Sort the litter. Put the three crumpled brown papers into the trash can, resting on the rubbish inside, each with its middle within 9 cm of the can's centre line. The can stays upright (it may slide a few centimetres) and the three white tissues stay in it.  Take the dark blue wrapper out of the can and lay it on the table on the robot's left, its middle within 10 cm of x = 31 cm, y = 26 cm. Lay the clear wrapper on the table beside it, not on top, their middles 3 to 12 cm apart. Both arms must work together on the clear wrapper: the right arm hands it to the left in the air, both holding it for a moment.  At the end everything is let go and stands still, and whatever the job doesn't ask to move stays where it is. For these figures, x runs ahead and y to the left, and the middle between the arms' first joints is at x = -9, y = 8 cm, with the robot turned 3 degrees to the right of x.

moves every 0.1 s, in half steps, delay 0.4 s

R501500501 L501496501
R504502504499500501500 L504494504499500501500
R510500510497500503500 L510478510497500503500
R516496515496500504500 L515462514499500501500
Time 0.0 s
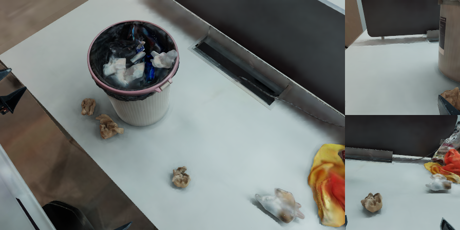C562 R486676264572502569569497428088 L383678376573504569569499427088

R522492526496500507500 L529438527496500504500
R527488533496500507500 L542424540492500512500
R527490547493498510500 L568406544491508516500
R525494559492498514500 L586404542488516522500
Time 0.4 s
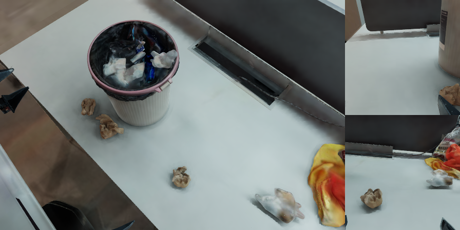C562 R487679265572508569569497428088 L385678377573509568569499427088

R501502575491496516500 L608422525489534523495
R480508583489496515500 L619440507491546522495
R451516588488494513500 L628452492492556520492
R428520589489494512500 L631452486496560519495
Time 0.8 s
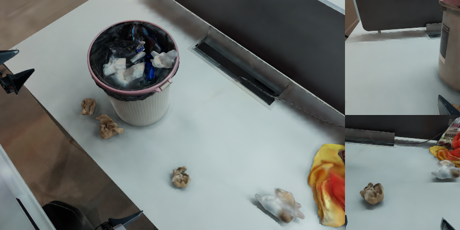C562 R492681272570520568570497429088 L395663385573521565567500425088

R415528590489494512500 L627454485498560517493
R415528590489496512500 L620458483496558519495
R415526590489496512500 L606462484496552516494
R412526591489494512500 L594468481495548514500
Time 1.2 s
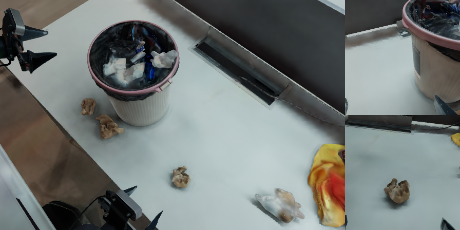C562 R485685289563534569575498433088 L419651388584536540542502409080

R412530591489494512500 L577472482496542513500
R412532591489492512500 L566476482498538511500
R416530583489494512500 L550480484497532509500
R422526578489494512500 L539484485497526509500
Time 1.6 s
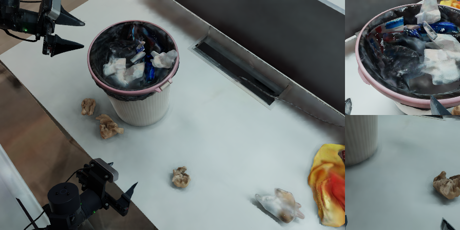C562 R467691307555546570579497439088 L443643387589546508509502400073

R438522563490496510500 L525488485496520507500
R451518550492496506500 L515492484496516504500
R464512532495498506500 L507494487497510503495
R475508521496498504500 L504494490499506501495
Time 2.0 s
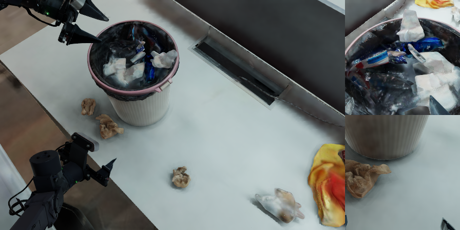C562 R449698325547555569583498445088 L457638387585551489487500401072

R488502510 L500494492
R493500504 L497494492
R496498502 L497494492
R496498502 L498494493
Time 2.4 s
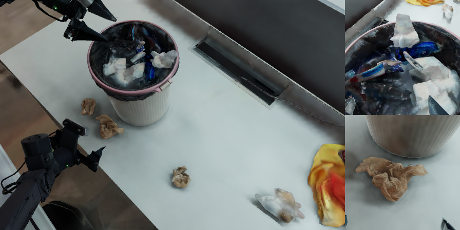C562 R441701334543560567585498447088 L461638386583554483480499402068

R496496502 L498494493
R496498502 L497494494
R496498502 L497494494
R496496504 L497494494
R496496502 L498494493
R496496502 L498494493
R496498502 L497494494
R496498502 L497494494
R496498502 L497494494
R502504510 L505500491500506497500
R505510518 L511506488500508497500
R518526539 L531524482501514493500
R527536556 L546540474503520491500
R532544560 L563552468505526489500
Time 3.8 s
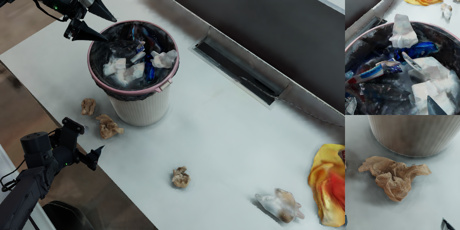C562 R440702335543561566585498447088 L461638385582554482479499402067

R532542560 L571556465507528484500
R520526546504498501460 L572556467507528484500
R512514534504498501460 L570548467507526484500
R503502520503498500460 L557530471505518489500
